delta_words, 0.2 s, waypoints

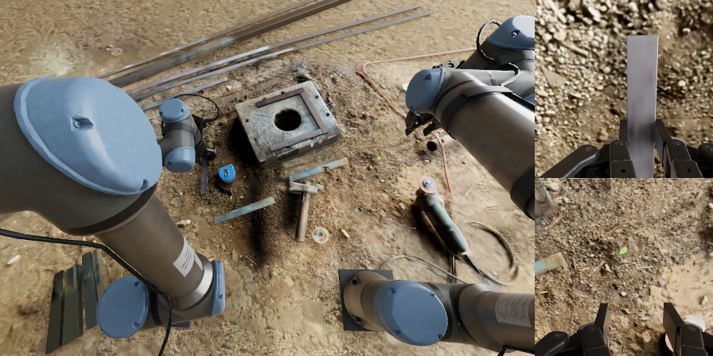R 452 588 389, 0 100 0, 100 0 -4, 49. L -257 803 392, 1 100 -2, 100 -1 8, 25. Camera 820, -1 93 37, 100 1 0

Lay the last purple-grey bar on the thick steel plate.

R right 0 tipaway 0 close 1 L left 1 up 29 tipaway 0 close 24
